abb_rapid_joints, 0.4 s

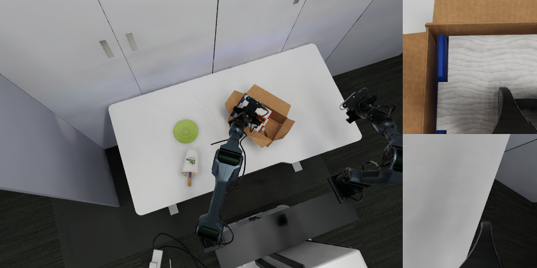R joints -33 83 -35 13 12 -73, 287 -472 244, 49 -27 -83, 38 -79 48, 54. L joints -36 141 -95 -46 15 60, 442 -68 112, 35 -52 -78, -81 -59 3, 28. Camera 48 321 1455, 26 -9 -96, -32 -95 0
T_ROB_R: MoveAbsJ [-32.7,83.1,-35.4,12.8,11.8,-73.5], vmax, fine, tool0;
T_ROB_R: g_MoveTo 53.7;
T_ROB_L: MoveAbsJ [-36.1,140.7,-94.9,-46.5,15.0,60.4], vmax, fine, tool0;
T_ROB_L: g_MoveTo 27.5;

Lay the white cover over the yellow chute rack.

T_ROB_R: g_MoveTo 54.3;
T_ROB_L: MoveAbsJ [-36.5,140.9,-94.8,-46.1,13.6,60.1], vmax, fine, tool0;
T_ROB_L: g_MoveTo 0.0;
